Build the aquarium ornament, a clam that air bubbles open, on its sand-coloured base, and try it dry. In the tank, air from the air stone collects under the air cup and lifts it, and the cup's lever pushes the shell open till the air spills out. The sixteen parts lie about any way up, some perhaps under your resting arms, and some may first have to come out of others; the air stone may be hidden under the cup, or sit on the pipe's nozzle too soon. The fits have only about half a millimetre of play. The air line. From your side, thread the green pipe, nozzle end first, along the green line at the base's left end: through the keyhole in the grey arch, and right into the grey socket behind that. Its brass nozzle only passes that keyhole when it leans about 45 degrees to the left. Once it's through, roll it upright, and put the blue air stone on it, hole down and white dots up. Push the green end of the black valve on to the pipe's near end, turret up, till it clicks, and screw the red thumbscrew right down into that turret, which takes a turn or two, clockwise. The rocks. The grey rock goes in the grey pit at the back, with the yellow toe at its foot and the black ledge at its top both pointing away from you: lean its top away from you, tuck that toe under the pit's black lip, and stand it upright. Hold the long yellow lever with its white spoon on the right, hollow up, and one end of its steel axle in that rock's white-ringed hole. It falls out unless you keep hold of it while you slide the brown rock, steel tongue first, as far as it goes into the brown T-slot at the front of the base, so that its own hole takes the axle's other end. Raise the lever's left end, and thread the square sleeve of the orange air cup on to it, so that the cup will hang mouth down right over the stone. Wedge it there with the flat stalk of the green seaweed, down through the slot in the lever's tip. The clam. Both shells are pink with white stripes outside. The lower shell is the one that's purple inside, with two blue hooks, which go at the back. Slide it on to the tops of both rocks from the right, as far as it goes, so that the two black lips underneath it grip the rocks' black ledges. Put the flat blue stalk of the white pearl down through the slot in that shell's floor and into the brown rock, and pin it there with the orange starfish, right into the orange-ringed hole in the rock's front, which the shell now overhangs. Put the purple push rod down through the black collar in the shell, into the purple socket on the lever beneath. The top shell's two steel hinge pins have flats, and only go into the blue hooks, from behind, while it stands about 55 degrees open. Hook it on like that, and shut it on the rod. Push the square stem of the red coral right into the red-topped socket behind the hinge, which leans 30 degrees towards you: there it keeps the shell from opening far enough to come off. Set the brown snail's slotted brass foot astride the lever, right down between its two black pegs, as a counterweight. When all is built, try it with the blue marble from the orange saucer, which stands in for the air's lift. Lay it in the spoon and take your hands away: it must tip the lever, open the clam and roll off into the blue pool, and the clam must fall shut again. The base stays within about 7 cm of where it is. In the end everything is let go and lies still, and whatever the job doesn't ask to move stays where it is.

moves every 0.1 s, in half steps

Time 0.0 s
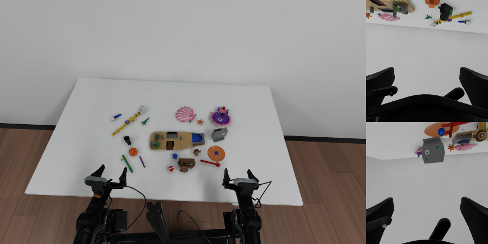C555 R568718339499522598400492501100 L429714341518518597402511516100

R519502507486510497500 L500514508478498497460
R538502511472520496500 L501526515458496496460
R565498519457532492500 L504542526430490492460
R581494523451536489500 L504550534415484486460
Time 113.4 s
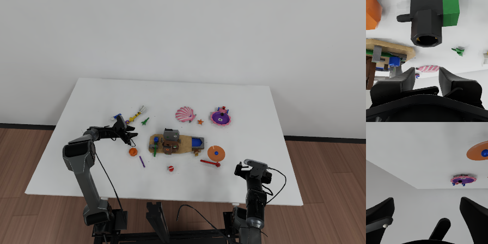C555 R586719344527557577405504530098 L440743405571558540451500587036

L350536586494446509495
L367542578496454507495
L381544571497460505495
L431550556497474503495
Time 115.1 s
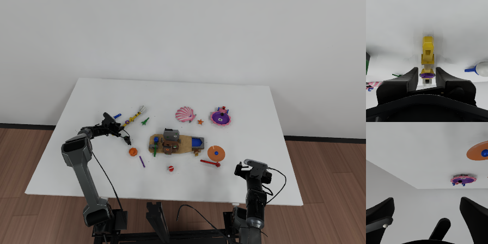C555 R586719344527557577405504530098 L414756423551562559425500566026

L508510510
L509512512
L506508508
L506506508
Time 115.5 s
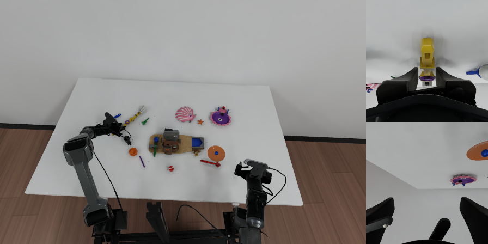C555 R586719344527557577405504530098 L415758425551563559425499566026

L506508508
L510510511
L508510508
L505506505
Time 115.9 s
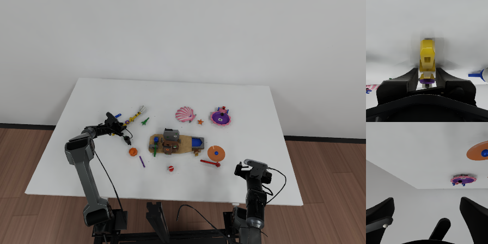C555 R586719344527557577405504530098 L416760426551563559425499566026

hold
L500500502498500500492
L500498500498500500492
L500500500498500500486
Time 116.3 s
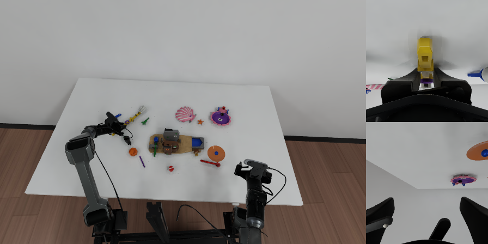C555 R586719344527557577405504530098 L416760427551562559424499565016

L503502497498500500488
L503500497500500500491
L500500498500500500492
L500502498500500500495
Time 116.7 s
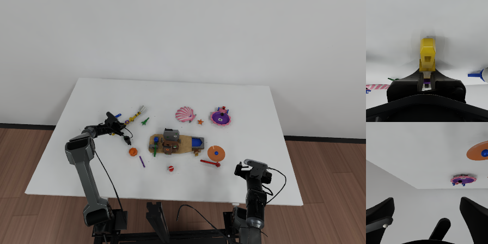C555 R586719344527557577405504530098 L416760427551562559424500565010

L500500498500500500495
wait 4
R475494511500500518460 L508470492498502500491
R450488519501502537460 L514438485498504501491
R419478530497506565460 L545414459497512503491
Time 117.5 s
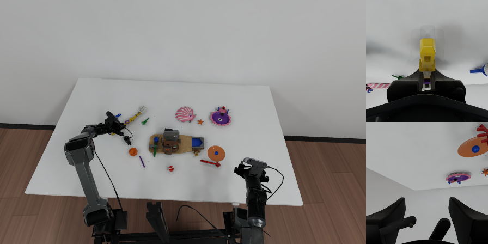C555 R581717345520559578405493530058 L418755425551564558425500566010

R401474536491510582461 L570400438495520505491
R388470537481514590474 L595402418494528507491
R379468535474518594490 L606404408494534509491
R375470532462522592500 L607408402497536512491
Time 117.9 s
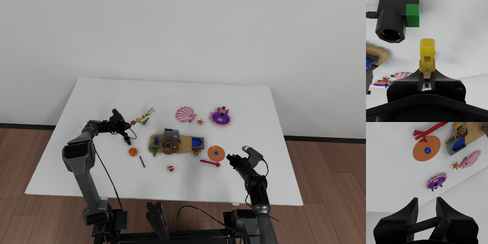C555 R564711352494570571421453539026 L432739412555568548436498577010

R376470530455524588500 L606412400499536512491
R374472530448528582500 L604416399501536515491
R374470528444530579500 L604418399503536515491
R375470526439532574500 L602422399504538517491
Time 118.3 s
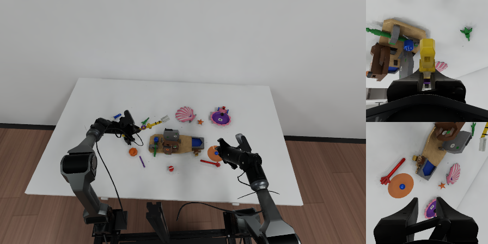C555 R544705358469578554456438565026 L450725396558572537454491588010

R375468524434532571500 L602424399508540518491
R376468522430532564500 L600428400510540519491
R376466520428530561500 L599430402512542519491
R389486519438526547500 L592436407512540517491
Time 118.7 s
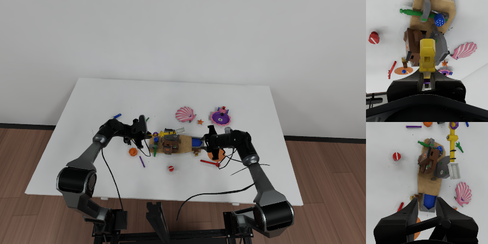C555 R527700363451580535486453587026 L465715382559576529475483595010

R399504517449520535500 L586440413515538516491
R423530515469510519500 L574444431515532514491
R440546512483504510500 L564448445514526510491
R463536508493500504500 L537462472509514506491
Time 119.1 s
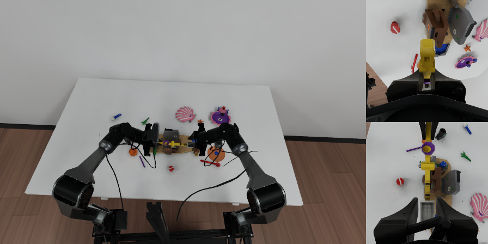C555 R513703365441578522499472596026 L479708367558579520499476597010

R482522506 L516474492508506502491
R493512503 L503482505
R494508499 L501484506
R494508499 L503486507
R496508499 L503486507
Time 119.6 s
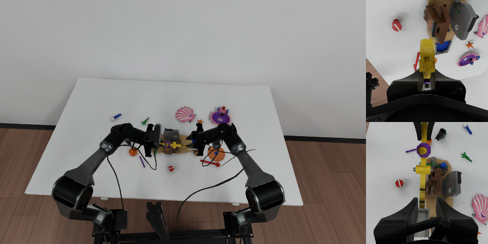C555 R511705366441578522499472596026 L481706366557580520502474597010

R496506499 L501488506
R498504500 L501490506
L501494504
L499496504
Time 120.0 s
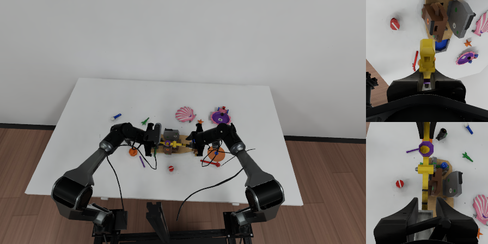C555 R511705366441578521499473596026 L481705366557579521502473596010

hold
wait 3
R493512503500502498500
R487520503
R485524505499504498500
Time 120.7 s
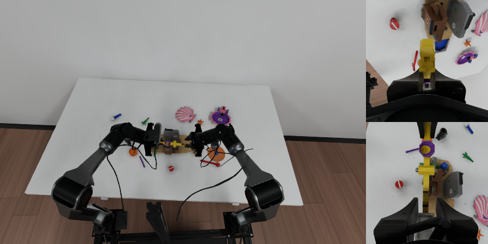C555 R509707366441578522499473596026 L481705366557579521502473596010

R491516504
R493512504
R495512503
R495516503501504496500
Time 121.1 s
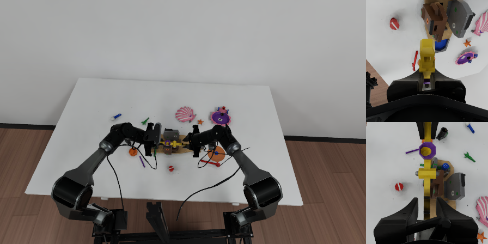C555 R507709366441578522501473596026 L481705366557579521502473596010

R495518503
R495516505
R497514505
R499508504
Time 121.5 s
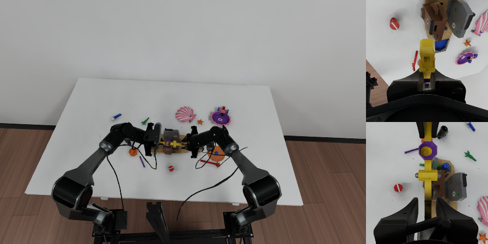C555 R505711367442578522502474596026 L481705366557579521502473596010

R501504502
R504502501500500498492
R504502501500500498492
R506502501501500496486
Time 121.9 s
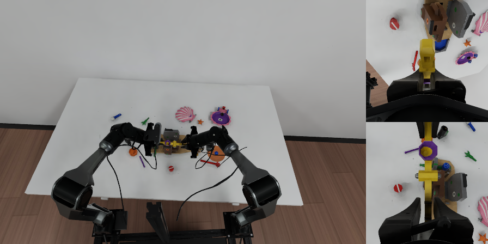C555 R505712367442578523502473596015 L481705366557579521502473596010

R504502501500502498488
R504502501500500498491
R502500499499500498492
R502500499499500498495
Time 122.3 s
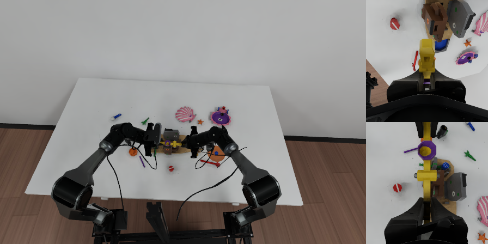C555 R505712367442578523502473596010 L481705366557579521502473596010

R502500499498500500495
hold
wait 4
L502500500500500500514
L500500500500500500514
